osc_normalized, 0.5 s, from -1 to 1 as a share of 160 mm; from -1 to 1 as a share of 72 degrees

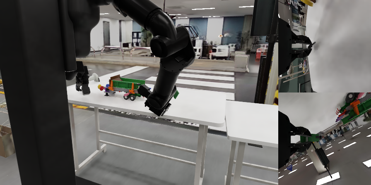R 342 -383 115, 99 -8 5, -9 -47 88, 22. L 448 346 30, 51 59 -63, -76 65 -1, 18. Camera -728 -628 412, 89 37 -27, 39 -92 0

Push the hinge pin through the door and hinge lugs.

[0.015, 0.629, 0.049, -0.310, -0.016, 0.280, 1.00, 0.000, 0.000, 0.000, 0.000, 0.000, 0.000, 1.00]
